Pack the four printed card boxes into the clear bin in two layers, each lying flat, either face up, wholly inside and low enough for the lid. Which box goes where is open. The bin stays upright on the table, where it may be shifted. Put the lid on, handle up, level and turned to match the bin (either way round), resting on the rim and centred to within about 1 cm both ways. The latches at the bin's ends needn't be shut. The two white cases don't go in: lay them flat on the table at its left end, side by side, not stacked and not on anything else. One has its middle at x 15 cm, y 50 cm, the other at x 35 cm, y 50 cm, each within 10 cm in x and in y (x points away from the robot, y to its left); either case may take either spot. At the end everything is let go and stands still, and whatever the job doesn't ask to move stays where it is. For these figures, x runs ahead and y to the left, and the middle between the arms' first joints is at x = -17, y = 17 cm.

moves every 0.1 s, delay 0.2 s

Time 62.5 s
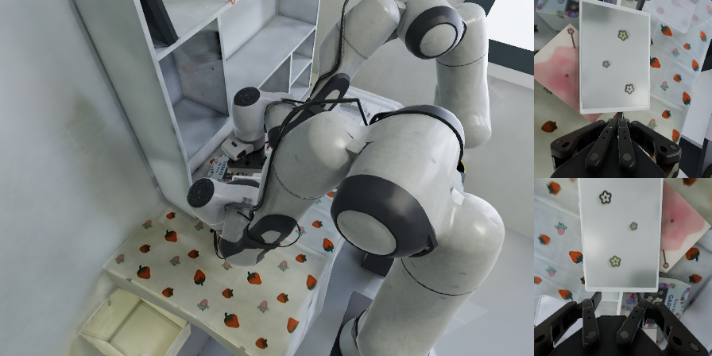C553 R495730423502600504400501509070e591596429 L490733367524595519597477489000e546584311

R495489476498502501500 L497491523
R495479476498503501500 L497481523
R496476462496507502500 L496477509500503502500
R498474448495510502500 L497474494499505501500
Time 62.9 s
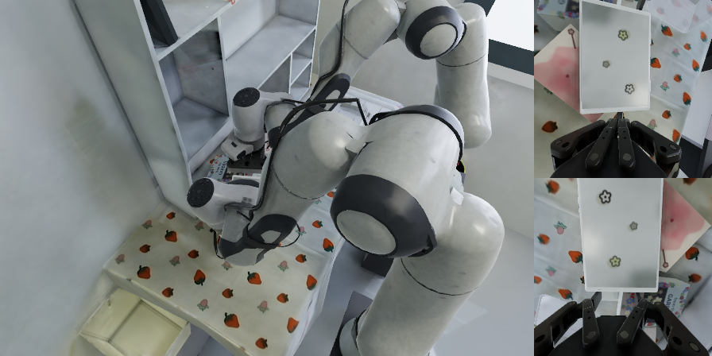C553 R494729423502600505400501510070e591596429 L490732367524595519597478489000e546584311

R501480429494512502500 L497476476499508500500
R504485415492513502500 L497479463499509500500
R504490408491514503500 L498482457499511500500
R505493406489514503500 L501485455499512500500
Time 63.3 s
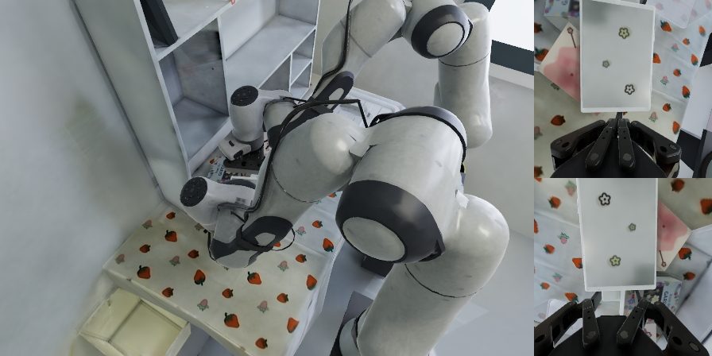C553 R494724417502600505401501517070e592594427 L486730361525596516596478486000e546583309

R505494407489514503500 L504486456499512499500
R504494408489514503500 L506487457499512499500
R503494408489514504500 L506487458499512499500
R501494408488513504500 L506488458499512500500
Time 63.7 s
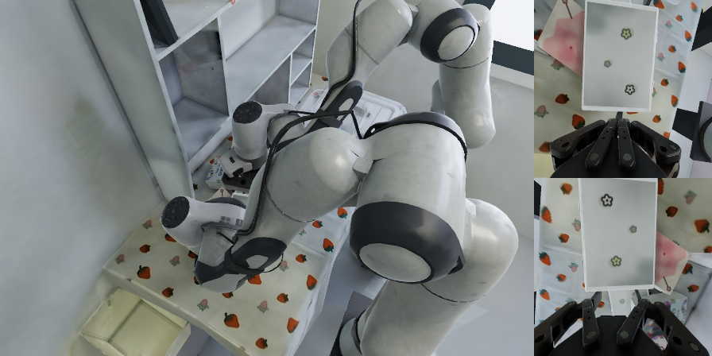C553 R496724398501600503404501528070e593594422 L482728344527596512594476477000e546582304

R499495408488513505500 L506489458499513500500
R497495409488512505500 L507489459499513499500
R496497409488512505500 L507491459498512499500
R494499409488511505500 L507492459498512499500
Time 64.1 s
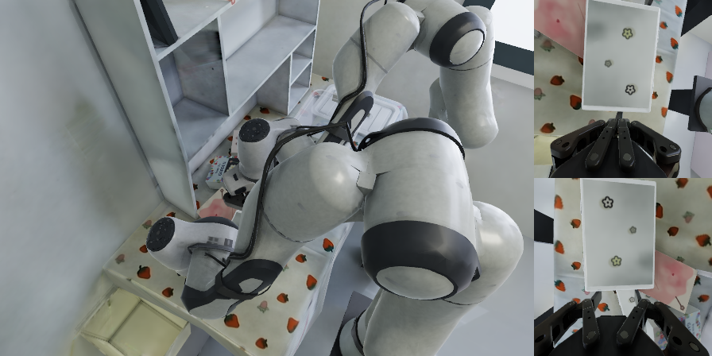C553 R499723379500600499408500539070e593594417 L479727327529596507591475468000e546581300

R491509413488509504500 L506501463498511499500
R490518418489508504500 L506510467499510499500
R487531430490505504500 L507524477499508499500
R485541440490503503500 L507537485499506499500
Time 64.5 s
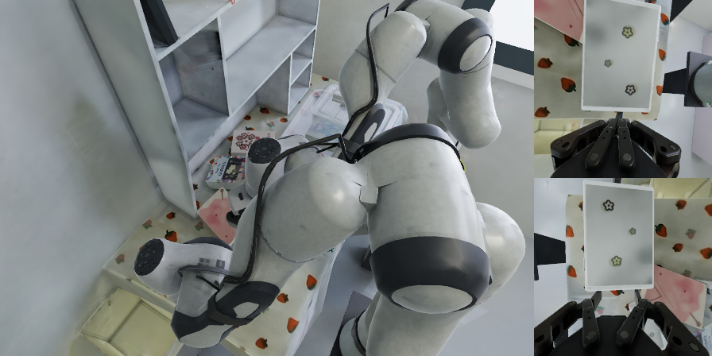C553 R502723361497600496411499546070e593595412 L477727311530595501588473460000e545581298

R482547450491502504500 L506548493499504499500
R481549456493501504500 L506553498499503499500
R482540464494501504500 L505546503
R482530469494500504500 L505536506
